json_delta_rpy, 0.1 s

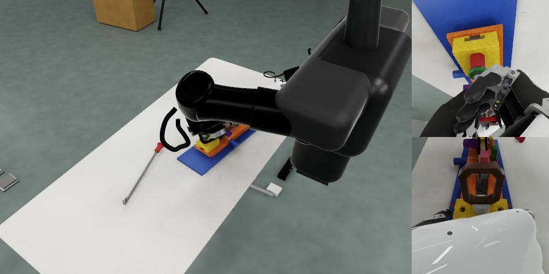R 353 -205 42, 9 85 -52, 99 -11 0, 86, tips -34 88 226, -23 191 198, -40 120 158, -60 125 150, -80 130 142. L 382 39 94, -16 -63 -76, 95 -29 4, 29, tips 36 123 223, 31 168 207, 41 123 159, 61 128 151, 82 134 144. Camera -118 796 841, 43 -62 -65, -82 -57 0

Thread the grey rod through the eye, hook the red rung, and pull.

{"right": {"grip": 0.97}, "left": {"position": {"x": 0.8, "y": 1.5, "z": 13.3}, "grip": 0.38}}
